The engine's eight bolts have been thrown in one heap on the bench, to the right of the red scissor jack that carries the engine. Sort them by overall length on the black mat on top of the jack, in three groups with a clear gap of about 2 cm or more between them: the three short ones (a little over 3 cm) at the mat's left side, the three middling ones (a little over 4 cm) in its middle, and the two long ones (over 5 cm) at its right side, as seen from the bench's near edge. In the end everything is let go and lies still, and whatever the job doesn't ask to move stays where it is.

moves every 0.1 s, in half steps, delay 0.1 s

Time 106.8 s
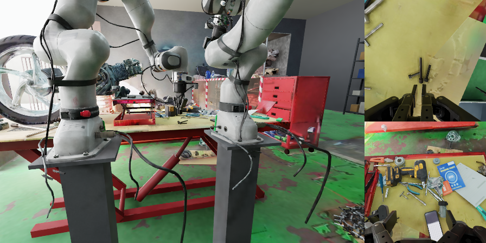C513 R551469527488589544598503521090e568422378 L502549502500600501550501413012e432407444

L517532508
L518530505
L514528503
L509520499
L502510499
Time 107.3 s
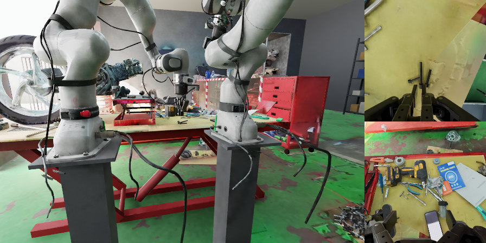C513 R551469527488589544598503521090e568422378 L504552503500600500550500413012e433409447

hold
L497492499
L496490501
L494490499
L493492497
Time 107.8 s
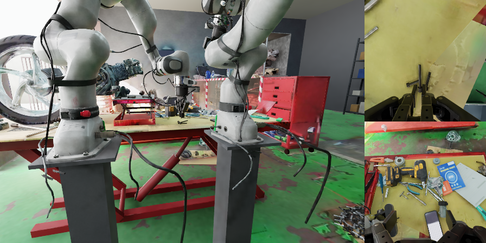C513 R551469527488589544598503521090e568422378 L505554503500600500550499413012e434411449

L493492497
L493492497
L495492496
L494494495
L493498493
L493500493
L496502493
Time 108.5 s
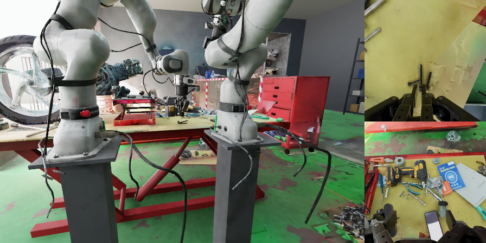C513 R551469527488589544598503521090e568422378 L504553504500600500550500413012e434410448

L498502497
hold
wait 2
L516510509
L527518515
L535524522
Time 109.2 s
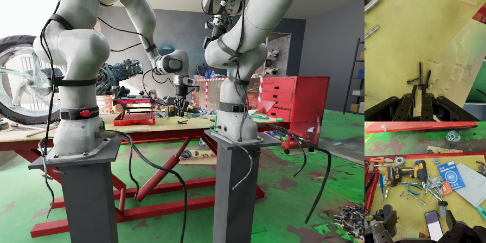C513 R551469527488589544598503521090e568422378 L504553503500600500549500413012e434410448

L537526526
L534536525
L529542521
L522546519
L521544517
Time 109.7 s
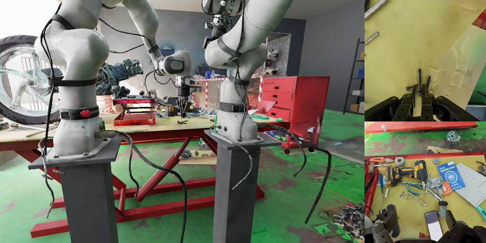C513 R551469527488589544598503521090e568422378 L507554505500600501549501413012e436412449

L520542515
L520540515
L520534515
L518532516
L518530516
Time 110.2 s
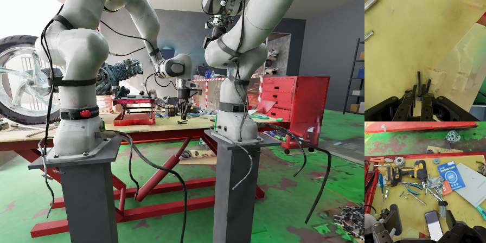C513 R551469527488589544598503521090e568422378 L507558505499600500549501413012e437414452

L518528516
L519526514
L519524514
L519522514
L519522514
L517522515
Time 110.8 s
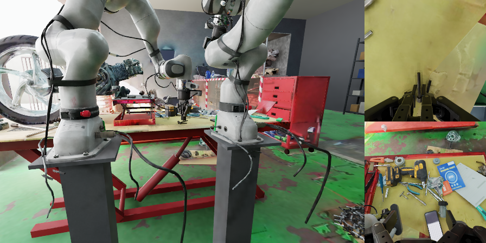C513 R551469527488589544598503521090e568422378 L507559505499600500549501413012e437415453

L516522513
L511518509
L508510504
hold
L500494500
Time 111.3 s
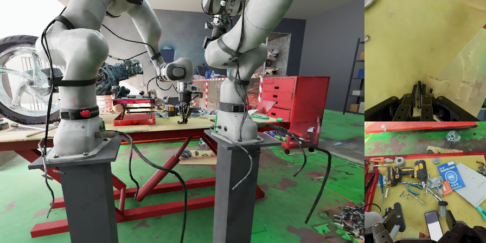C513 R551469527488589544598503521090e568422378 L510563507500600500550500413012e439418456

L497490499
L496490498
L495492496
L495492496
L493492497
L493492497
L493492497
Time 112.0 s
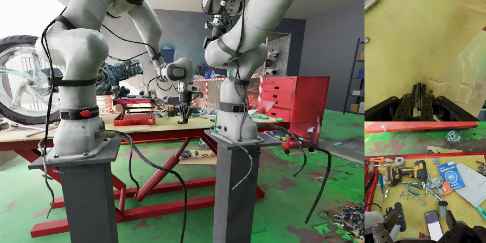C513 R551469527488589544598503521090e568422378 L510563507500600500550500413012e439418456

L492494496
L493498493
L493500493
L494500495
L496500498
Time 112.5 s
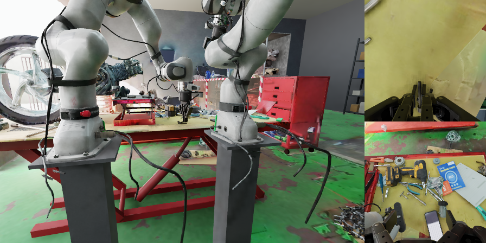C513 R551469527488589544598503521090e568422378 L510562507500600500549500413012e439417455

hold
hold
hold
L500500500500498500487
L500500500500498500487
L500500500500500500488
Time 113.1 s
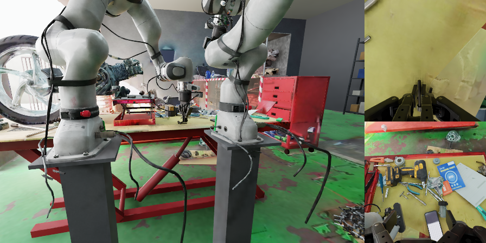C513 R551469527488589544598503521090e568422378 L510562507500600500550500413009e439417455

L500500500500500500494
L500500500500500500494
L500500500500500500494
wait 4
L500486500
L500472500
L493450497500510500494
L487434495499522498494
L471430489497536499494
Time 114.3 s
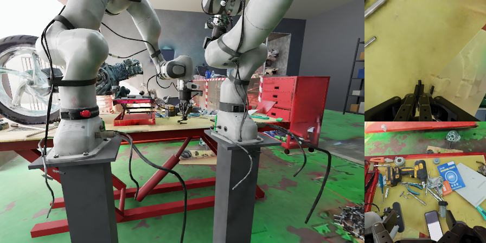C513 R551469527488589544598503521090e568422378 L509558508499600502549502413005e438415453

L453434484496546498494
L448452484495542496494
L454468483495534496494
L467480484495524496494
L482486484495520496494
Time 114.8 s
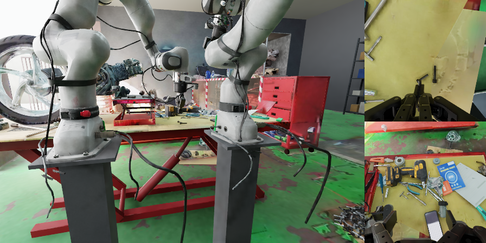C513 R551469527488589544598503521090e568422378 L501549507498600502528503404005e432408446

L493490486494516495494
L495488489494516495494
L493488490496516493494
L493488493497514495494
L496488493497510495494
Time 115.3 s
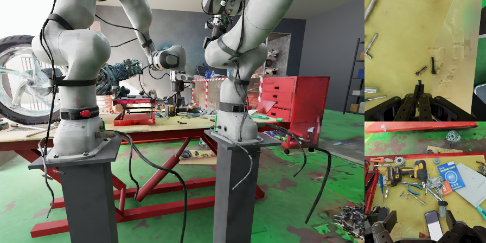C513 R551469527488589544598503521090e568422378 L497547505497600502519502402005e430407444

L503490493497508495494
L508492494496506493494
L508494494496504493494
L509496496496504493494
L509496496496504493494
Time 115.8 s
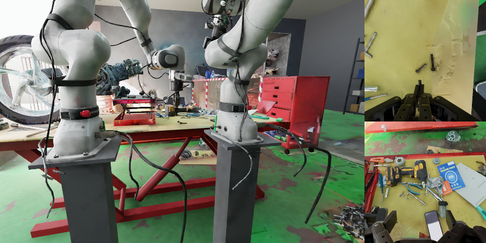C513 R551469527488589544598503521090e568422378 L496547505497600502516502401005e429406443

L508496497497504495494
L504496499
L503498501
hold
hold
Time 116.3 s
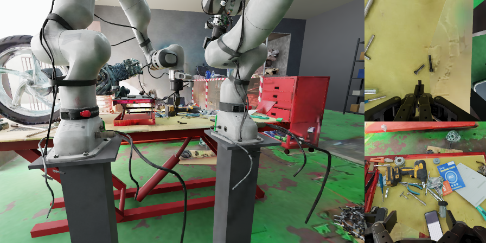C513 R551469527488589544598503521090e568422378 L497546505500600500514500401005e429405442

hold
L479460497499500503494
L455422494500498507494
L430386489501500512494
L413362486501500516494
L401358482502500518494
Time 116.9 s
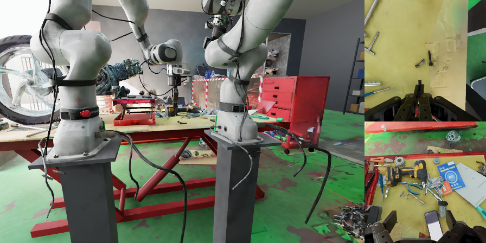C513 R551469527488589544598503521090e568422378 L493537504499600498515498401005e427402435

L394364480502500518494
L393400478501500516494
L392434479500500514494
L393462481498498511494
L402492484497498509494
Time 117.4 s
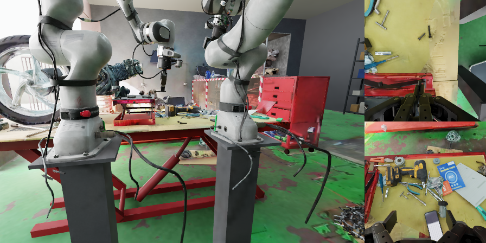C513 R551469527488589544598503521090e568422378 L475516501489599499514501401005e423396413

L416510487497498507494
L432518488497498507494
L448518492
L466520499
L476518504
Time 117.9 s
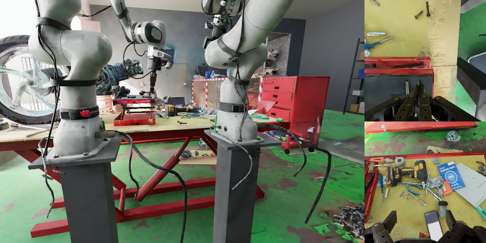C513 R551469527488589544598503521090e568422378 L462519498485599496515499401005e422396407

L481516508
L485516510
L488510511
L491512511
L492514513
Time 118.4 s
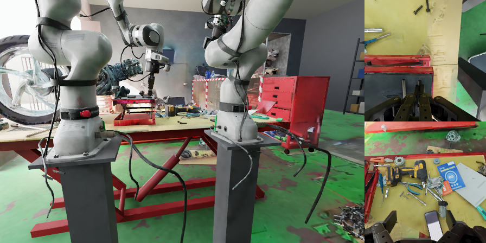C513 R551469527488589544598503521090e568422378 L459522497486599497516499401005e422396407

L493512514
L493512514
L494512516
L497510517
L497508517
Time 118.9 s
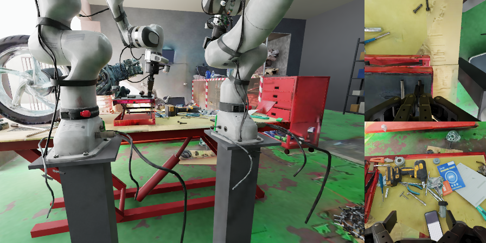C513 R551469527488589544598503521090e568422378 L459523497486599497516499401005e422396407

L497506517
L497506517
L497506517
L497506517
L497506514
L502504511
